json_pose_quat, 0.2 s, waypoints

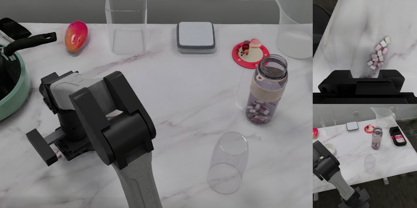R 334 62 12, -1 0 -100, 93 36 -1, 25. Camera -285 103 941, 59 -19 -79, -31 -95 0
{"arm": {"position": [0.334, 0.062, 0.012], "rotation": [0.004, -0.567, -0.824, 0.003], "gripper": 0.025}}

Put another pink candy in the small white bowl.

{"arm": {"position": [0.335, 0.063, 0.015], "rotation": [0.005, -0.567, -0.824, 0.000], "gripper": 0.000}}
